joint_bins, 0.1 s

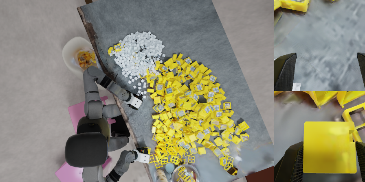R joints -13 -43 40 -27 76 22 -64, 255 -137 37, 67 -8 -73, -10 -100 1, 40. L joints 18 69 -5 -41 -59 34 6, 210 159 73, 60 -35 -72, -50 -87 1, 51. Camera 197 158 1062, 0 9 -100, 100 1 0

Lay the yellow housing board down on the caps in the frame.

128 128 128 128 128 128 128 170 128 128 128 128 128 128 128 162
